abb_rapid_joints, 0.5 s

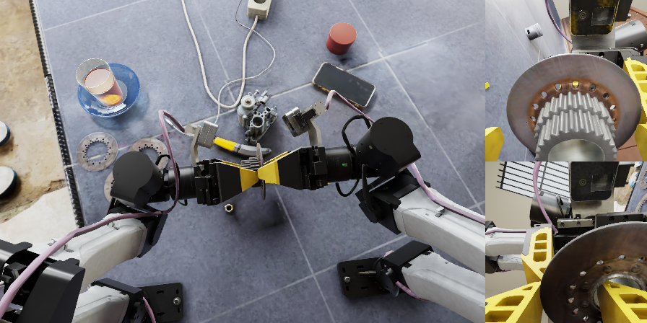R joints 22 71 19 50 -68 70, 191 -17 205, 0 100 -1, 32 -1 -95, 38. L joints -24 86 16 70 66 -71, 198 6 172, 0 -100 0, -33 0 94, 94. Camera 59 34 694, 30 -4 -95, -12 -99 0
T_ROB_R: MoveAbsJ [22.2,70.8,19.0,49.8,-67.7,69.7], vmax, fine, tool0;
T_ROB_R: g_MoveTo 37.8;
T_ROB_L: MoveAbsJ [-23.9,86.0,16.5,69.6,65.9,-70.8], vmax, fine, tool0;
T_ROB_L: g_MoveTo 94.4;

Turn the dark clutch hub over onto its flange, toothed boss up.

T_ROB_R: MoveAbsJ [22.2,70.9,19.1,49.9,-67.6,69.7], vmax, fine, tool0;
T_ROB_R: g_MoveTo 0.0;
T_ROB_L: MoveAbsJ [-23.8,86.0,16.7,69.4,66.3,-70.3], vmax, fine, tool0;
T_ROB_L: g_MoveTo 14.3;
